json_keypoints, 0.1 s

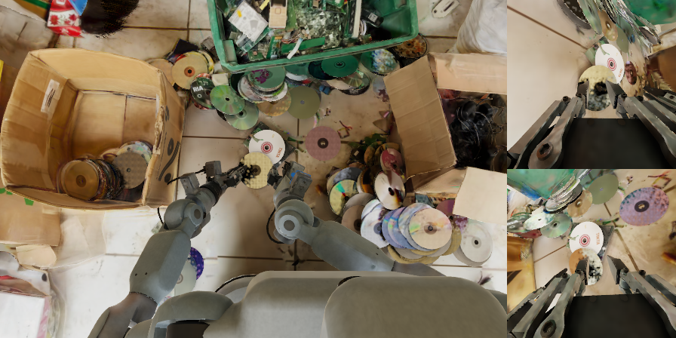R 362 62 102, 56 8 -82, -32 -90 -31, 34. L 375 179 62, 57 -50 -66, 2 -79 61, 31. Camera 136 131 1347, 18 1 -98, 0 -100 -1
{"right": {"points": [294.6, 52.1, 200.7, 371.0, 86.2, 110.4, 353.7, 37.3, 93.8]}, "left": {"points": [306.3, 238.5, 140.6, 375.1, 158.8, 77.6, 374.1, 198.9, 46.4]}}

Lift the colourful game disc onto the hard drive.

{"right": {"points": [284.9, 71.0, 179.6, 361.8, 101.9, 88.5, 342.5, 52.9, 72.3]}, "left": {"points": [321.5, 236.3, 146.6, 378.8, 156.1, 72.7, 389.3, 205.6, 48.4]}}
